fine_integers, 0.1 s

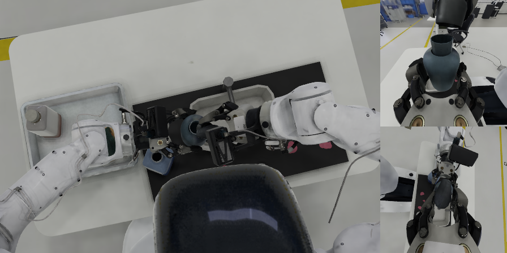R 296 -39 351, 8 78 -62, 95 12 28, 38. L 313 -19 255, -2 -100 -9, -100 2 -1, 73. Camera 160 20 1348, 15 -2 -99, -16 -99 0
29637,-3941,35108,-15139,-19635,-10200,3831,31256,-1857,25506,12603,-12892,11558,7255

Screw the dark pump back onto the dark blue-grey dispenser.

30355,-2830,34727,-15459,-19858,-9482,0,31236,-1869,25481,12613,-12880,11560,3263
